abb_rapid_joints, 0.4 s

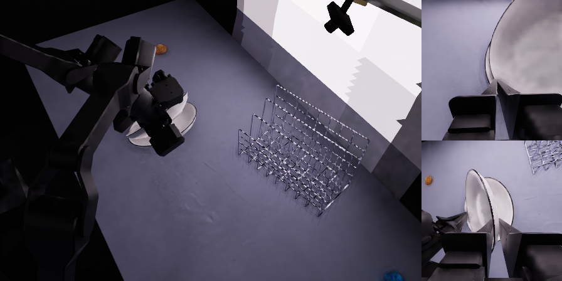R joints 47 131 122 -55 8 47, 392 133 108, 40 22 -89, 2 -97 -23, 5. L joints 10 99 48 -2 23 20, 402 257 28, 61 -28 -74, -32 -94 9, 0. Camera 159 -441 791, 34 54 -77, 84 -54 0
T_ROB_R: MoveAbsJ [46.8,131.0,122.0,-55.2,7.9,46.8], vmax, fine, tool0;
T_ROB_R: g_MoveTo 5.5;
T_ROB_L: MoveAbsJ [10.1,98.8,47.9,-2.3,22.5,19.7], vmax, fine, tool0;
T_ROB_L: g_MoveTo 0.0;

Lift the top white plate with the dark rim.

T_ROB_R: MoveAbsJ [46.9,131.3,123.8,-56.7,8.4,47.2], vmax, fine, tool0;
T_ROB_R: g_MoveTo 0.0;
T_ROB_L: MoveAbsJ [12.8,95.7,48.5,-5.0,22.4,19.9], vmax, fine, tool0;
